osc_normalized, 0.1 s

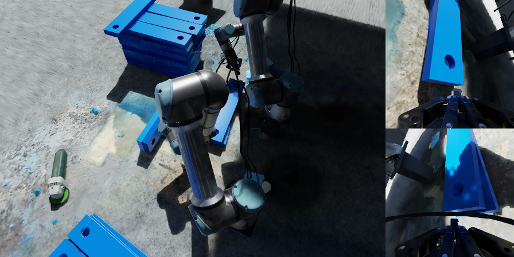R 324 -585 94, -68 35 -64, 70 7 -71, 1. L 275 -10 94, -61 -46 -65, -70 -6 71, 0. Camera 57 624 1212, 25 -49 -83, -89 -46 0

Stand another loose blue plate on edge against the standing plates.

[-0.006, 0.016, -0.046, 0.000, 0.000, 0.000, 1.00, 0.002, -0.006, -0.047, 0.000, 0.000, -0.009, 1.00]
